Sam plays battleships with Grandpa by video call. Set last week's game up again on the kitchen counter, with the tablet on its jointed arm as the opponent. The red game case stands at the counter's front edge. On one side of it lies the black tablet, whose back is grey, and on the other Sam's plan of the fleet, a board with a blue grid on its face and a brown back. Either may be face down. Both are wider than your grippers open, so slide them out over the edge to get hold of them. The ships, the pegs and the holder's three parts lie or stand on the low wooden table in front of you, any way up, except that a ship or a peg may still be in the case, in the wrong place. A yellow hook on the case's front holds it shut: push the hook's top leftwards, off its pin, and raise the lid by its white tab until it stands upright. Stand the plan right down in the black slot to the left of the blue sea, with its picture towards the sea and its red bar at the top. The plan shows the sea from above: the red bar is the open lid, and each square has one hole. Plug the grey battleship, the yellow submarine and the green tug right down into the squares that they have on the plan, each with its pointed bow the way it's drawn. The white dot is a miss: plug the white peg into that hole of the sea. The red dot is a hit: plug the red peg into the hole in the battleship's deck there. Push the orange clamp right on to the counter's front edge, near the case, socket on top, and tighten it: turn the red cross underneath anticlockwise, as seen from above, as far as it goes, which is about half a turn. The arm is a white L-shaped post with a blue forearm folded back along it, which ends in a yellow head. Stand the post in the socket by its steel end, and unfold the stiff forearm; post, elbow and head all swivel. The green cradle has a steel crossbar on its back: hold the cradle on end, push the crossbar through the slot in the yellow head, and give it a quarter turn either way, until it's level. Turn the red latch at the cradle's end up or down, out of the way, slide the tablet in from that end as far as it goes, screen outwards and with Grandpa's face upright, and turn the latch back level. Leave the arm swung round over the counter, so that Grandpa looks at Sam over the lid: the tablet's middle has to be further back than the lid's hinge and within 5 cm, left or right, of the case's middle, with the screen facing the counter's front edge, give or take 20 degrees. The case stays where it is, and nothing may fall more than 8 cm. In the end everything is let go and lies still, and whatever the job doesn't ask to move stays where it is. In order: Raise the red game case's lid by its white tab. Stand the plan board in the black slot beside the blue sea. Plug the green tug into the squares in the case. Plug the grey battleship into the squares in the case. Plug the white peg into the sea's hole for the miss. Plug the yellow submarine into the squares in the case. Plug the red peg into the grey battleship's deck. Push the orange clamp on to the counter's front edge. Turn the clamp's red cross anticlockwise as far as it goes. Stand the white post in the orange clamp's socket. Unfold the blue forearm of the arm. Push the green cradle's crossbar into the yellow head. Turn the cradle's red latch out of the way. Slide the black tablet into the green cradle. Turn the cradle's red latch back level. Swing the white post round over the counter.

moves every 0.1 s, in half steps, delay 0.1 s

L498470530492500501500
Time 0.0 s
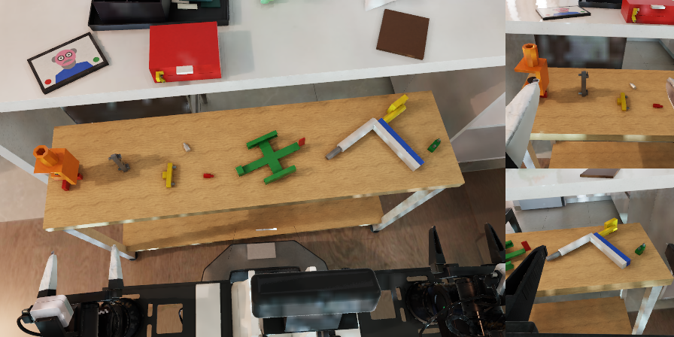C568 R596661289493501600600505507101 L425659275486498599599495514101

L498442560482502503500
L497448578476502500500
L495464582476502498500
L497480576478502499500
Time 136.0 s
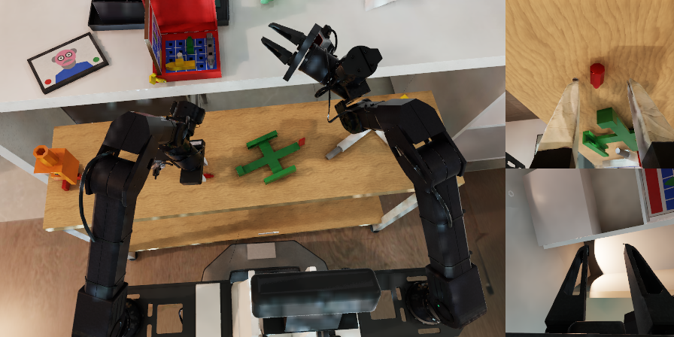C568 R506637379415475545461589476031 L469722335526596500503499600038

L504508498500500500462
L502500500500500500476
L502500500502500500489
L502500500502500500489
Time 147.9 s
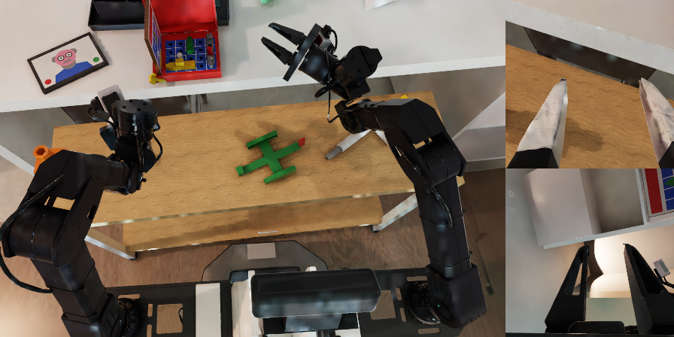C568 R506637379415475545461589476031 L425676354458546578587498549057

L446514468494488496500
L432516461494484496500
L454510473496488498500
L454510473496490498500
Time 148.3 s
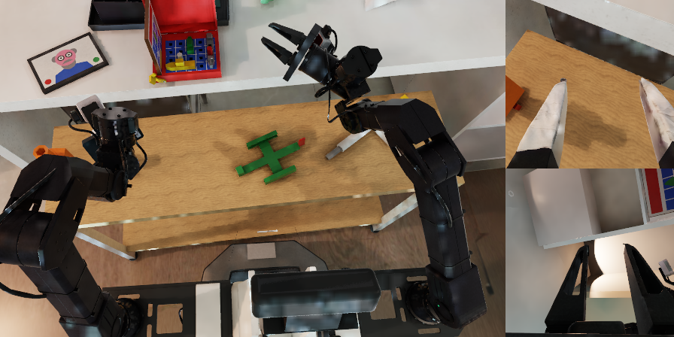C568 R506637379415475545461589476031 L415679348452550572583498556057

L446512468494488498500
L431516459492484497500
L454510473496488498500
L454512473496488498500
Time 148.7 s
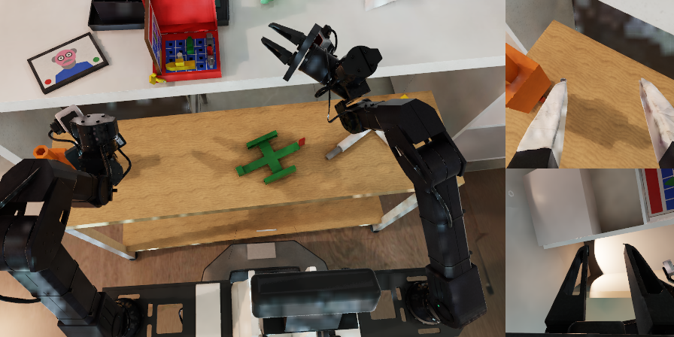C568 R506637379415475545461589476031 L405681342448554566578498563057

L446514468494488498500
L434516462494486496500
L454510473496490498500
L461508477496490498500
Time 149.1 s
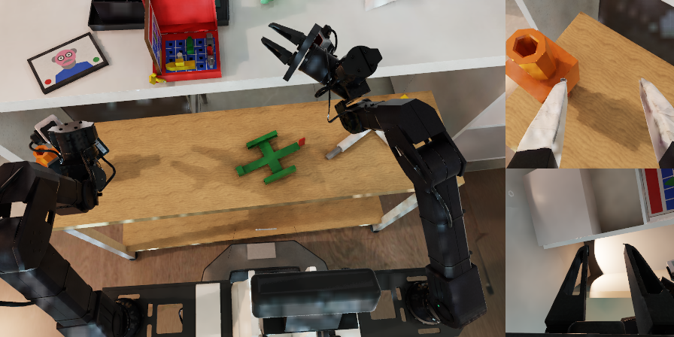C568 R506637379415475545461589476031 L395684336444557560572499569057

L467508480496492498500
L465508480496492500500
L473506484496494500500
L479506487
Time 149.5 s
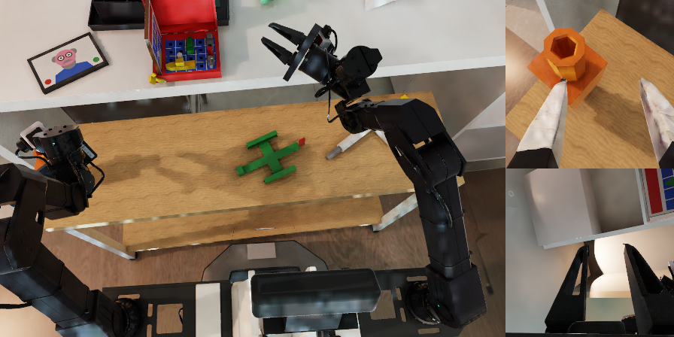C568 R506637379415475545461589476031 L389685333441559555568500573057

L483504491498496498500
L485504491
L484504493
L484502493500496500500
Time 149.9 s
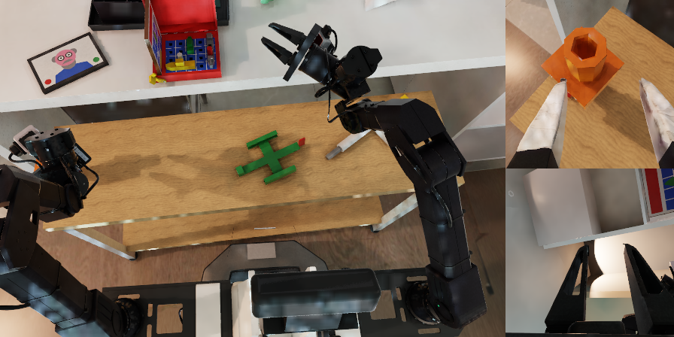C568 R506637379415475545461589476031 L386686330440560553567500574057

L485504491
L490502493
L496502498
L500502500
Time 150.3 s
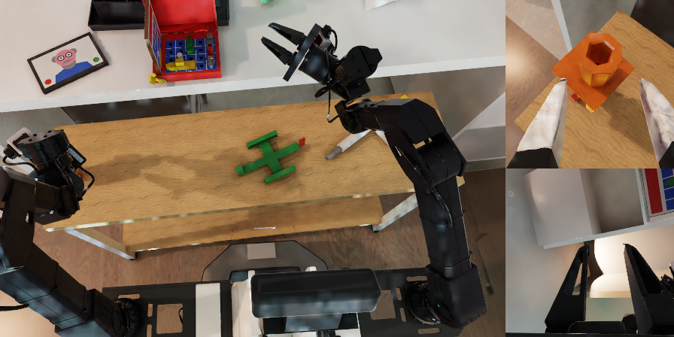C568 R506637379415475545461589476031 L383686329439560552565500576057

hold
hold
L487514509498500502500
L475528518496502504500
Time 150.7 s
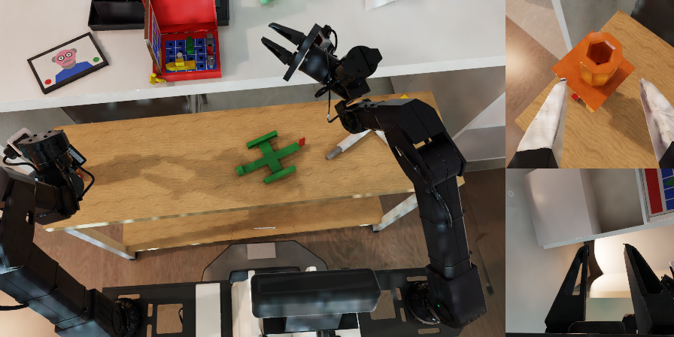C568 R506637379415475545461589476031 L383687329439560552565501576057

L471536520
L473530520
L485516513500498500460
L494506506502498500460
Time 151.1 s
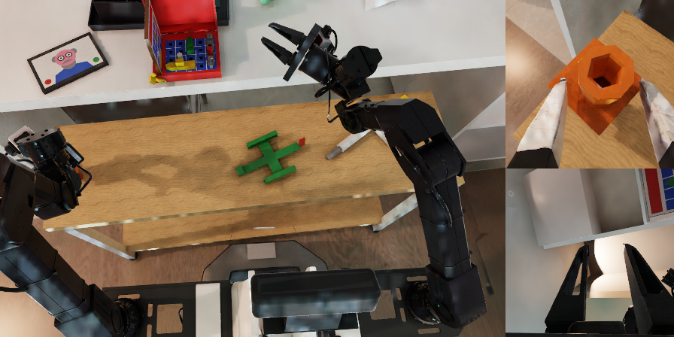C568 R506637379415475545461589476031 L379692333439560551566503575051

L498500502502500502460
L498498502502500502469
L498496502502500500469
L498496502502500500469
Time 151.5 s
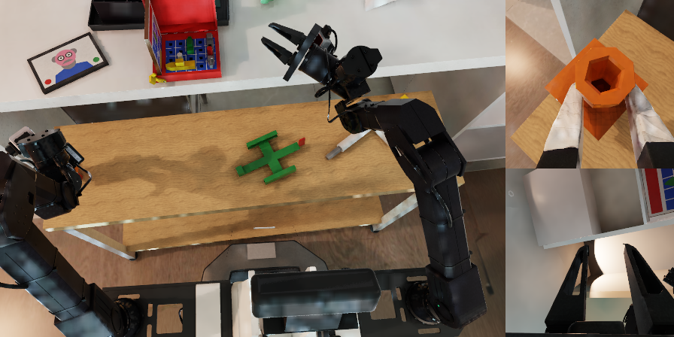C568 R506637379415475545461589476031 L378693333439560551566503575032

L498484502
L498474502
L498454502
L498434506
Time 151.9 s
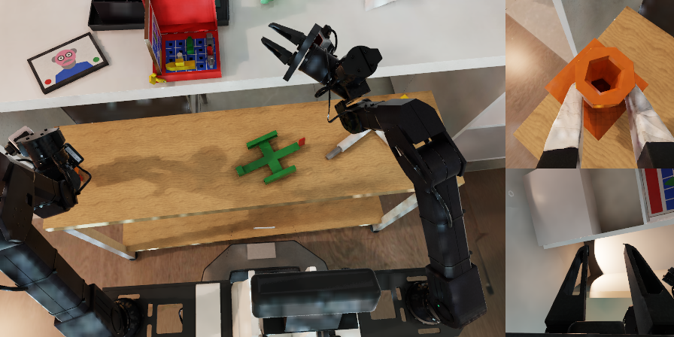C568 R506637379415475545461589476031 L379692332440562550566504575032

L497444508506500502490
L497466508506500502490
L498488504
L498492502
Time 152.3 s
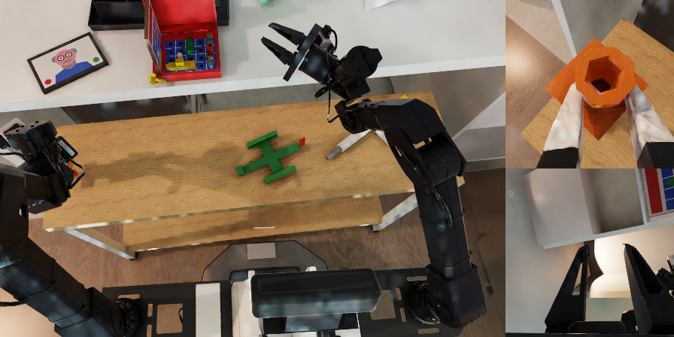C568 R506637379415475545461589476031 L378686333439561551566504575032

L498490504
L498490504
L498492504
L500494502
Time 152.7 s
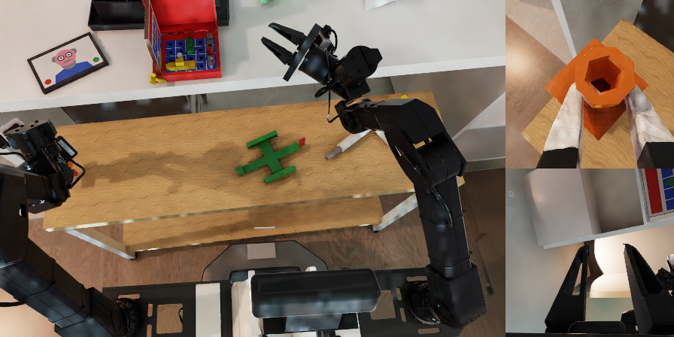C568 R506637379415475545461589476031 L378685333439561551566503575032

L500496502
hold
hold
hold
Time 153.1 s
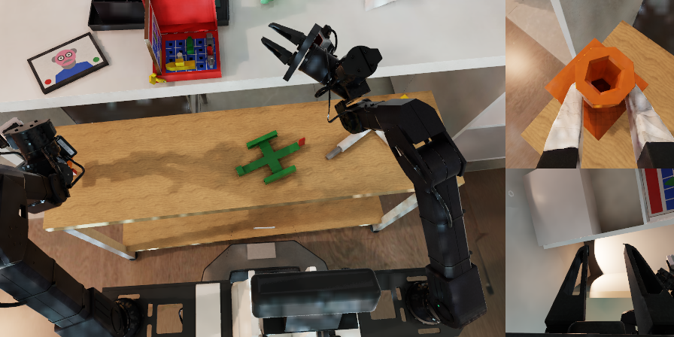C568 R506637379415475545461589476031 L378685333439561551566503575032

hold
R500510496507502490468 L528496508500510500490
R503522490511504481468 L557494518500520500490
R503530488511506479482 L579494523500528500490
R503514490507504488500 L553498514500518500490
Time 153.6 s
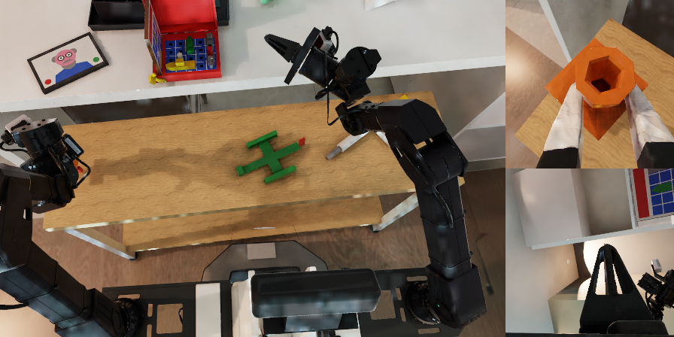C568 R506640378414479546468593482000 L384683335443560556572503570032

R503514490507504486500 L549498513498518500490
R505522490509506481500 L559498516498522498490
R507526488511506479500 L579496521498528498490
R503514490507504488500 L551498513498516500490
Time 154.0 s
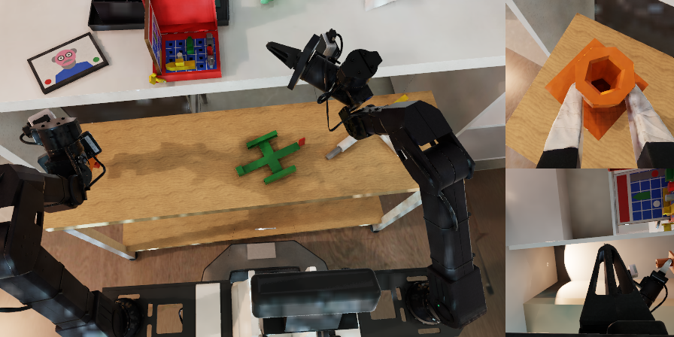C568 R507644377413486548479597490000 L396682339452560563581503559032

R503516490505504488500 L549498511498516500490
R501522488509504481500 L561498516498522498490
R503526484512506477500 L579494523498528498490
R501514490507504486500 L549496515500518500490
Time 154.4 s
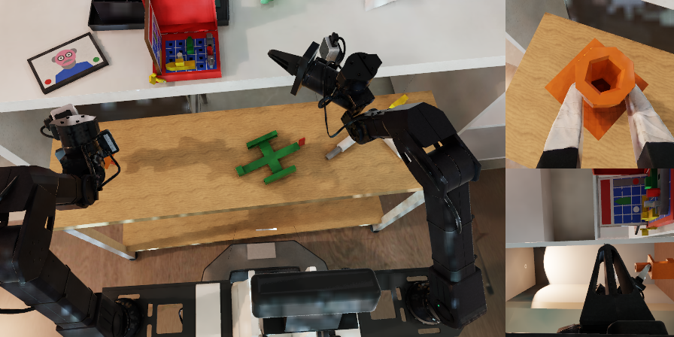C568 R508648375414493550490599497000 L407682342461561569588503547032

R501514488507502488500 L547496513500518500490
R503522488511504483500 L559496516498522500490
R503528486511506479500 L581494521498528498490
R501518488505504486500 L551494515500516498490
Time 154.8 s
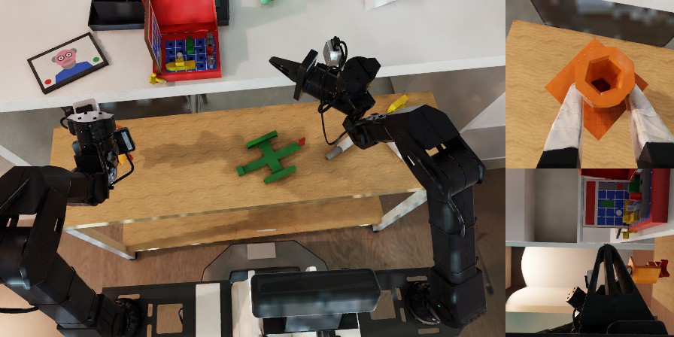C568 R509651373415498552501600505000 L418681346471562573594503534032

R501516488505504486500 L549496515498516500490
R503520488511506483500 L559498516498522500490
R501526484511506479500 L579496523498528498490
R499518488507502486500 L549500513498516500490
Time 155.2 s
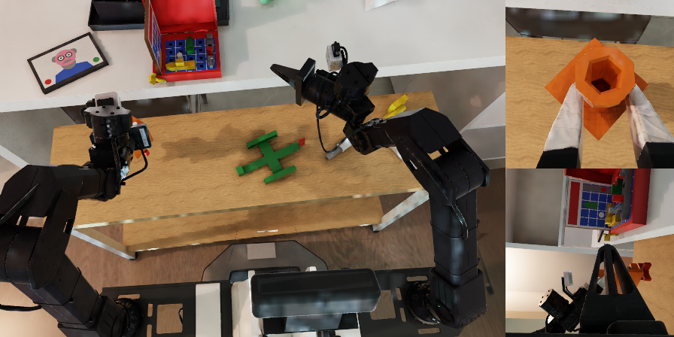C568 R510655372417504556513599512000 L429679349482562577598503521032

R501516488507502486500 L547500513498516500490
R503520488511506481500 L559500516498522500490
R503526484511506479500 L579498521498528498490
R499516486505502488500 L551500513498518500490
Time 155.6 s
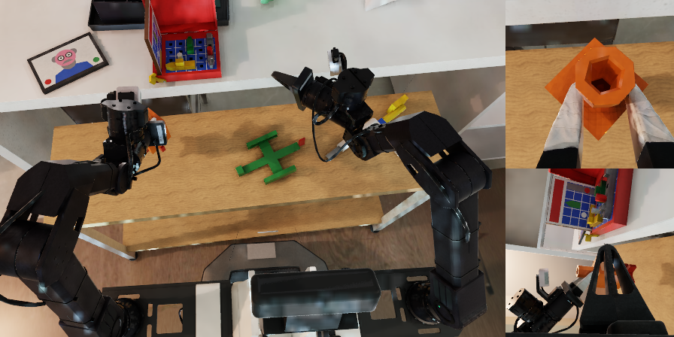C568 R510659370420510559525595518000 L440678353492562578600503508032

R501518488507504486500 L549500513498516500490
R505522488511506481500 L559500516498522500490
R501528482511504479500 L579496521498528498490
R501518488505502486500 L549500513498516500490
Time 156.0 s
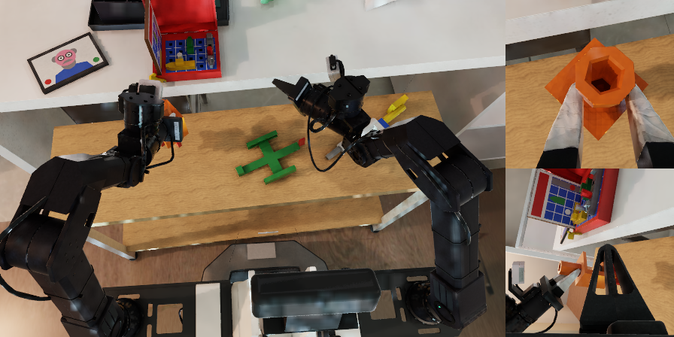C568 R511663368423514563536590524000 L451677356503562578600503494032

R501516488507504486500 L549500515498516500490
R503520488511506483500 L561502516496522500490
R501526484511504479500 L579498521498528498490
R501516488507502486500 L551500513498518500490
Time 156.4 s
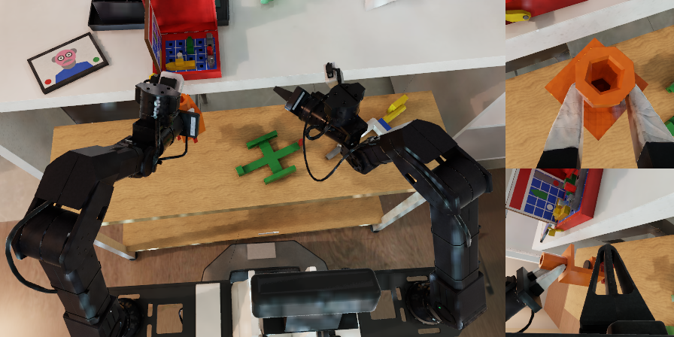C568 R512667366427519566547584528000 L462676359514563577598502480032

R501516488509504487500 L547500513498516500490
R503520488513506483500 L559500516498522500490
R501526484513504479500 L577496521498528498490
R501516488507502486500 L551500513498516500490
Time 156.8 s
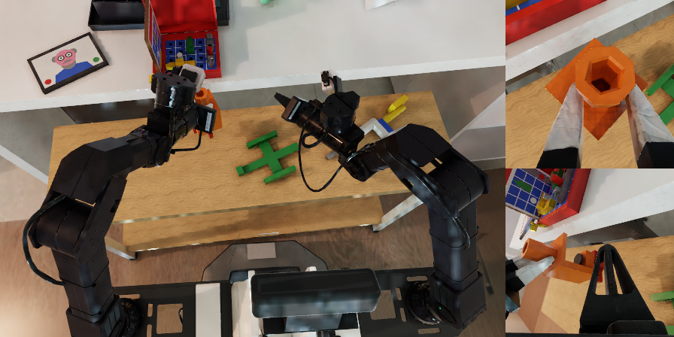C568 R512670364432522570557575532000 L473675363525563574594502466032

R501518488507504486500 L547502513498516500490
R503522488511506483500 L559502516498522500490
R501528484511504479500 L577498521498526498490
R501520488507502486500 L551500513498516500490
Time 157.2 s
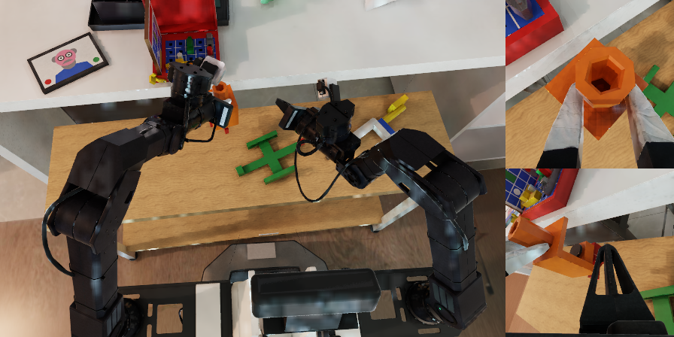C568 R513674363437524574567566535000 L484674366535563569589502454032

R501520488507504486500 L549500513498516500490
R503522488511506483500 L559500516496522500490
R501528484511504479500 L577496521498528498490
R499522488507502486500 L551500511498518498490
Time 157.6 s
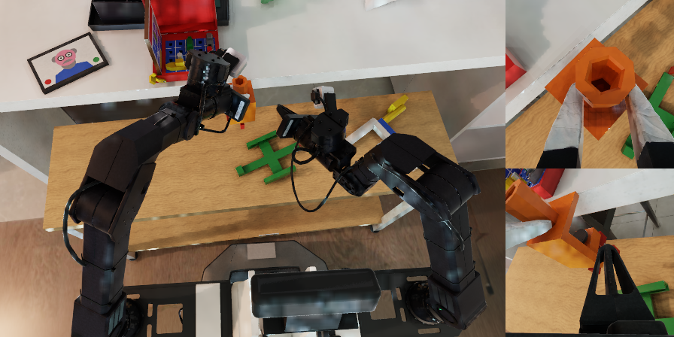C568 R514677361443526578575555537000 L495673369544563564582501442032

R501526486511504483500 L520506505
R505534484518508473500 L500508500
R504546476518508467500 L500504500
R504548476516508465500
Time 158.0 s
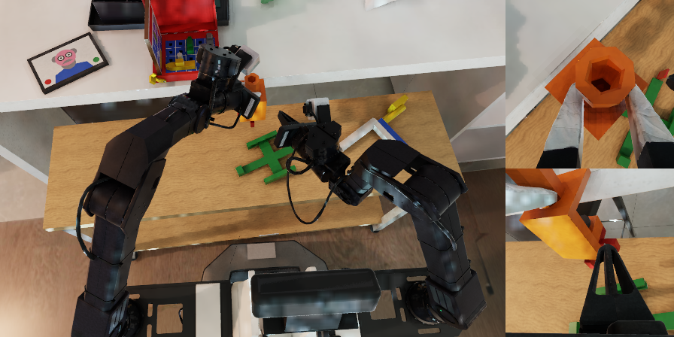C568 R515682359451525583584539538000 L500673370548564561578501438032

R501532484509504481500
R501528486509502485500
R505524486511504481500
R503530484509506479500
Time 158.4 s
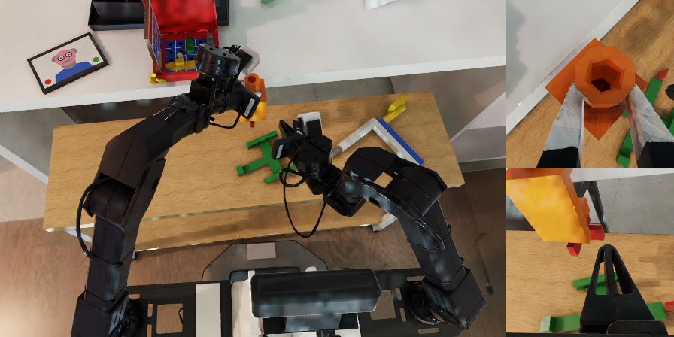C568 R516687356458525587590522537000 L500673370548564561578500438032

R499520488505502486500
R499516492505502490500
R503514492507502490500
R501518490507502488500
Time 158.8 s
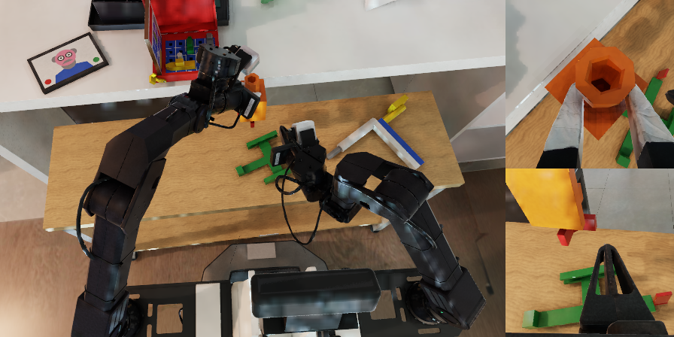C568 R517691355463524590593512535000 L500673370548564561578500438032

R503520490507504486500
R501518490507504486500
R501516490507502490500
R500510494
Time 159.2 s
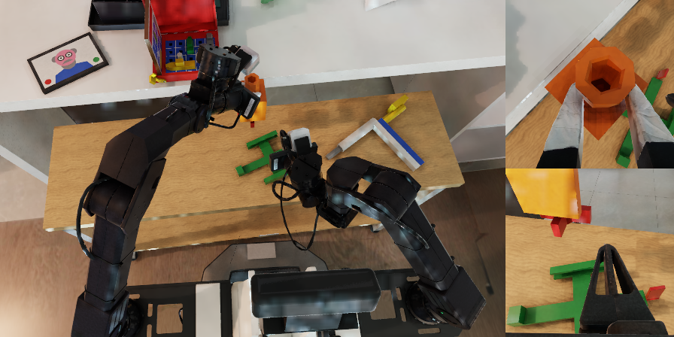C568 R517693353467522592594502533000 L500673370548564560578500438032

R500506496
hold
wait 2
L497500516502498502490
L494500532
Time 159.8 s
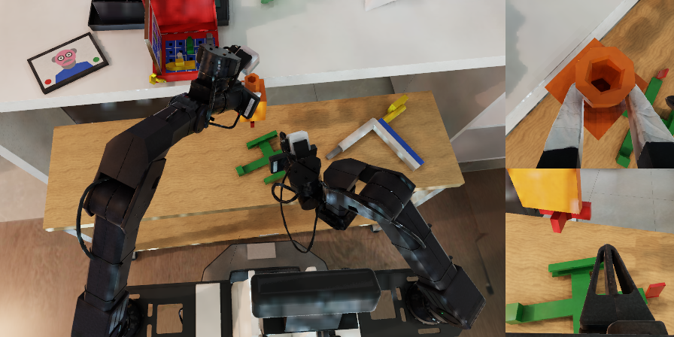C568 R517694353467522592594501533000 L500673370548564560578500438032

L491506538
L492514534
L494514534
L496508536
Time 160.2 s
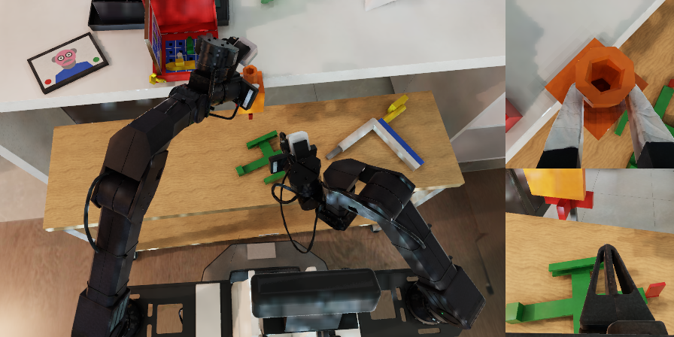C568 R517694352467522592594501533000 L498674377547563562579501439032

L496504530
L496506526
L499506520
L497506518
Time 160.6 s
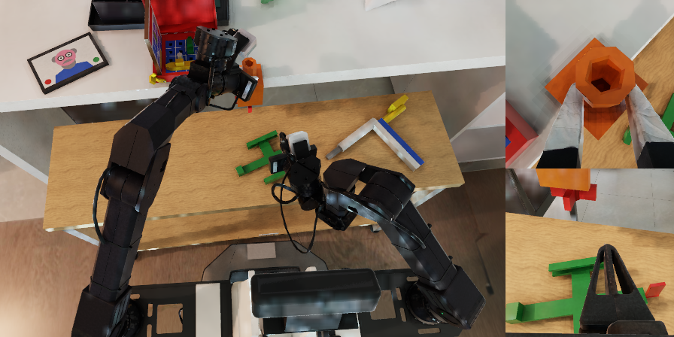C568 R517694352467522592594501533000 L498674382547563562579501439032

L497506516
L497506510
L497506510
L497508512
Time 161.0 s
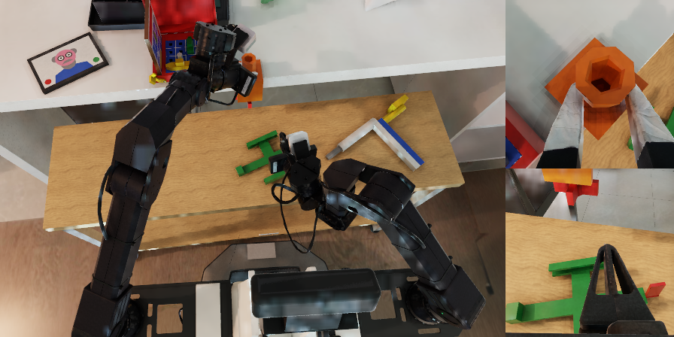C568 R517694352467522592594501533000 L497674385547563562579501439032

L497508514
L497508512
L495504510
L495502510
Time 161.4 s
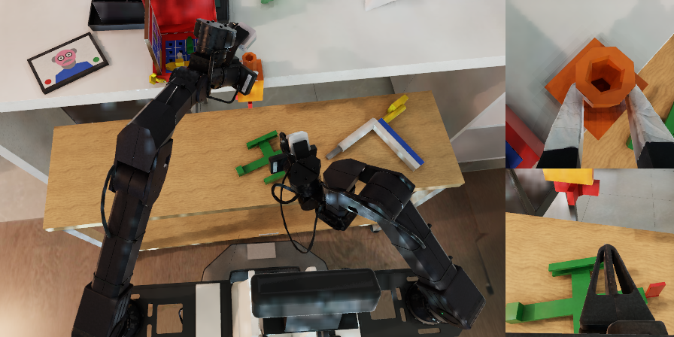C568 R517694352467522592594501533000 L498674385548564560578500438032

L495502510
L495502510
L495502510
L495502510
L495502510
L495502510
L495502510
L495502510
L495502510
L495502510
R479508521502506500500 L495502510
R457514539504510500500 L495502510
R445518542504510500500 L495502510
R445520542504512502500 L495502510
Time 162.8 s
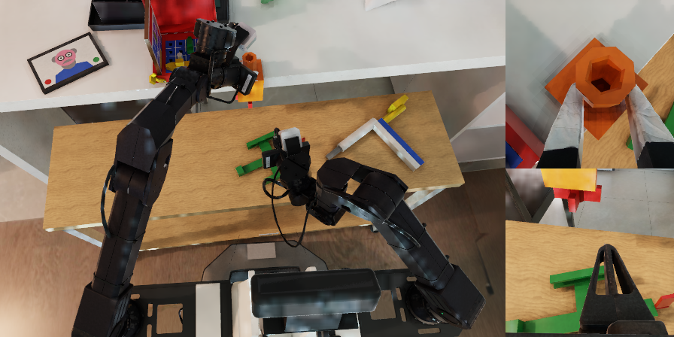C568 R513696357472520594596500529000 L498674385548564560578500438032

R445520544504512502500 L495502510
R449520541504512502500 L495502510
R466514526504508502500 L495502510
R473512520502506502500 L495502510
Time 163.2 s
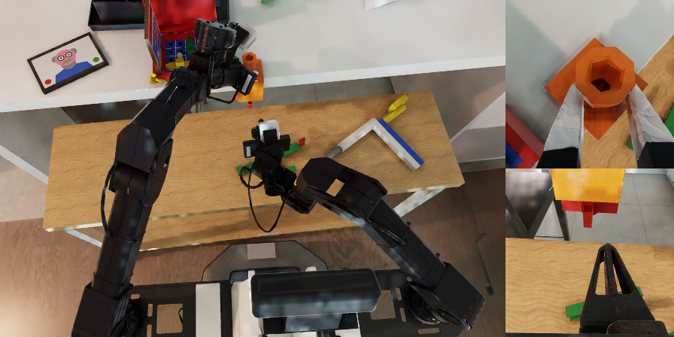C568 R504699365480517596598500521000 L498674385548564560578500438032

R474510522502506500500 L495502510
R474508522 L495502510
R479508517502504502500 L495502510
R483506515 L495502510
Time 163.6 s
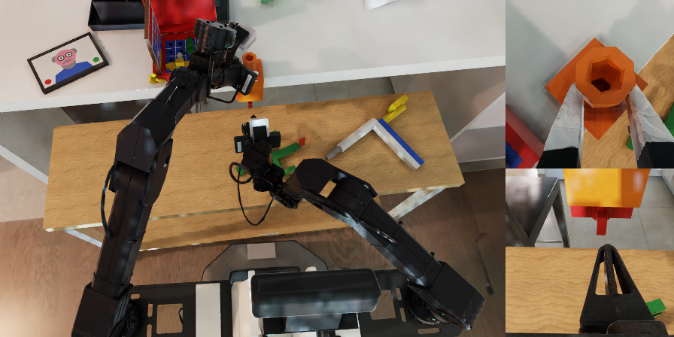C568 R499700368483515597599500517000 L498674385548564560578500438032

R483506511502504500500 L495502510
R487504511 L495502510
R485504509 L495502510
R487504511500504500500 L495502510
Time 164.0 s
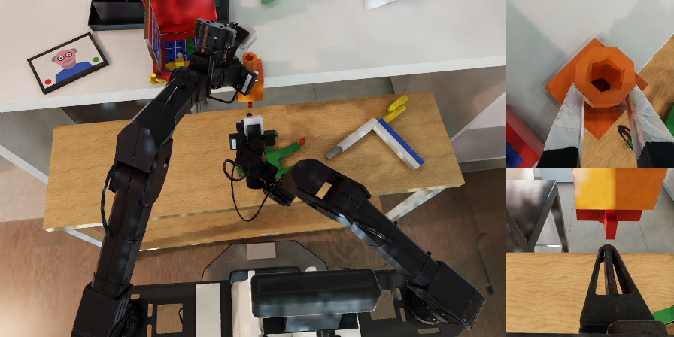C568 R497701370485514598599500515000 L498674385548564560578500438032

R489502509 L495502510
R494502506 L495502510
L495502510
L495502510
